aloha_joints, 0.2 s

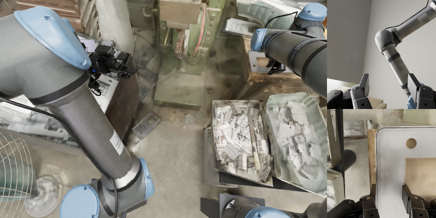R joints -93 -126 -90 -54 90 -97, 657 -417 21, 0 0 -100, 100 6 0, 37. L joints -58 -122 -94 -172 54 -74, 415 169 317, -29 -88 38, -12 -36 -93, 57. Camera 72 -2 761, 41 10 -91, 11 -99 -6
[-1.004, -2.129, -1.639, -3.002, 0.947, -1.287, 0.65, -1.622, -2.198, -1.578, -0.945, 1.572, -1.696, 0.42]

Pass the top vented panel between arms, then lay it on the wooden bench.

[-1.004, -2.129, -1.639, -3.002, 0.947, -1.287, 0.64, -1.621, -2.207, -1.582, -0.928, 1.572, -1.696, 0.00]
